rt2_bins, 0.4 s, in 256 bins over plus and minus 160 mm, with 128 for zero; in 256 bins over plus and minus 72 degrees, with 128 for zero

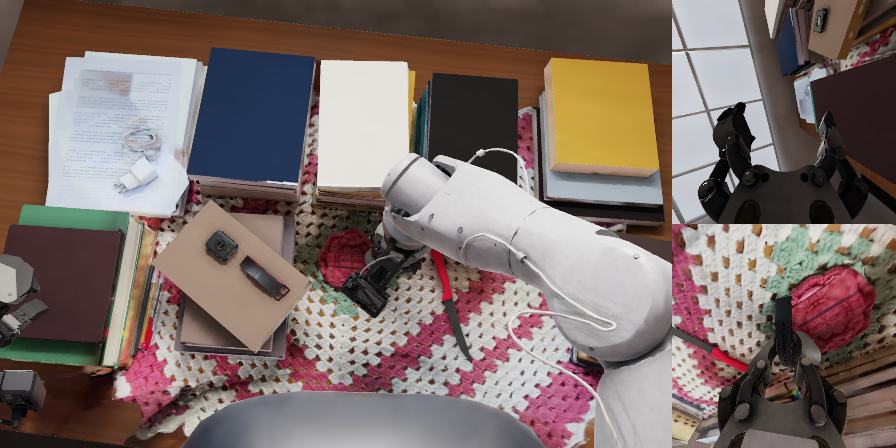R 421 -64 19, -17 12 -98, 60 80 0, 20. L 310 386 265, 77 -54 -34, -28 19 -94, 95. Camera 188 6 1001, 29 2 -96, 6 -100 0

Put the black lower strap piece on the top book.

0 131 125 153 128 128 128 231 128 128 128 128 128 128 54
